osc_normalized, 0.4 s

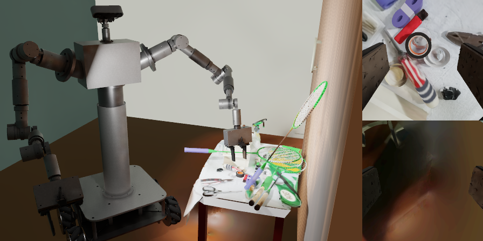R 736 -418 204, 74 -1 -67, 0 -100 1, 78. L 502 527 119, 19 -2 -98, -13 -99 -1, 61. Base. Camera 1702 -550 910, -81 48 -34, 51 86 0

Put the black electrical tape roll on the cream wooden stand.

[0.000, 0.000, 0.000, 0.000, 0.000, 0.000, -0.98, 0.052, 0.063, -0.316, 0.050, 0.297, -0.289, -0.54, 0.001, 0.000, -0.005]
